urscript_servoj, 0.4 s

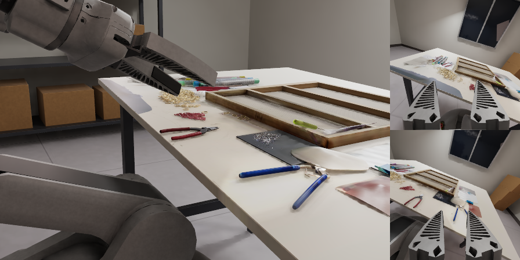R joints -158 -42 27 -171 37 -40 -30, 364 -245 150, 88 3 -48, 20 -93 30, 72. L joints 159 13 -16 -165 -42 19 16, 362 267 165, 93 1 -37, 12 -95 29, 119. Camera 107 -775 249, 43 86 -27, 89 -45 0
servoj([-2.7538, -0.7292, 0.4788, -2.9911, 0.6423, -0.6980, -0.5295]) # right
rq_move(102) # right
servoj([2.7671, 0.2242, -0.2870, -2.8881, -0.7255, 0.3263, 0.2777]) # left
rq_move(2) # left

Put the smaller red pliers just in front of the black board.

servoj([-2.4118, -0.7606, 0.5241, -3.0201, 1.0542, -1.0440, -0.6567]) # right
rq_move(101) # right
